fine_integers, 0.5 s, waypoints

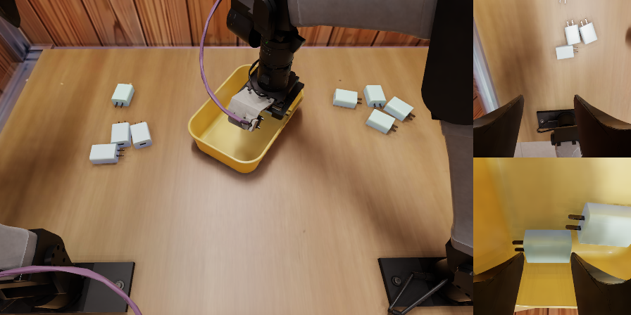R 363 -55 36, 0 0 -100, 54 84 0, 50. L 269 328 305, 42 -2 -91, -10 -99 -3, 54. Camera -59 40 504, 51 -1 -86, -2 -100 1
36321,-5467,3550,-8870,-30125,-40,5024,26939,32811,30461,-30585,1695,-6757,5382

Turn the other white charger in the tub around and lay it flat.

37020,-10386,13976,-15603,-27570,-1142,4971,31275,18653,31941,-27301,10460,-7448,5312
